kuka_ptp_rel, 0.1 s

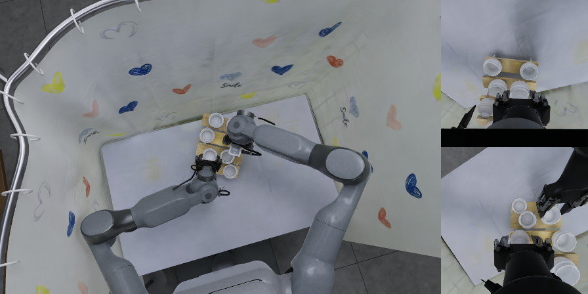R joints 43 51 -96 90 5 12 -64, 499 -189 175, 2 -1 -100, 48 88 0, 70. L joints -6 -69 66 -99 64 -21 65, 494 -72 146, 48 -19 -86, 36 93 0, 60. Camera 245 -47 1587, 19 -5 -98, -27 -96 0

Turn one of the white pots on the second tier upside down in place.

R: PTP_REL {A1 0.69, A2 -1.56, A3 0.69, A4 -0.14, A5 2.80, A6 0.89, A7 -0.65}
R: GRIP(70.8)
L: PTP_REL {A1 -0.24, A2 1.08, A3 -1.66, A4 -1.53, A5 -2.71, A6 0.46, A7 0.19}
L: GRIP(53.1)
